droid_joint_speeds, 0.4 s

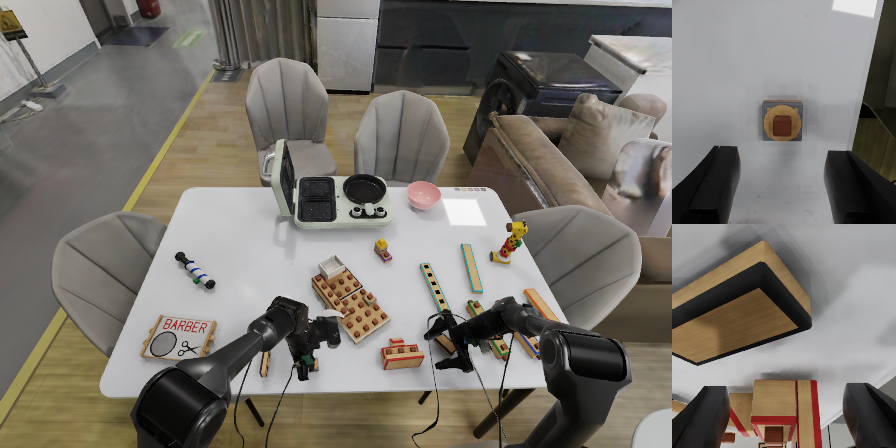R joints -12 104 -48 46 59 42, 267 -209 34, -4 61 -79, -100 -9 -1, 59. L joints -33 93 -56 -9 52 61, 246 120 76, 2 -13 -99, -100 -9 -1, 44. Camera -74 79 875, 69 -4 -73, -3 -100 2

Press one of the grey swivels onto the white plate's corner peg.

[0.00, 0.00, 0.00, 0.00, 0.00, 0.00, 0.30, 0.00, 0.01, -0.01, 0.01, 0.00, -0.01, 0.48]
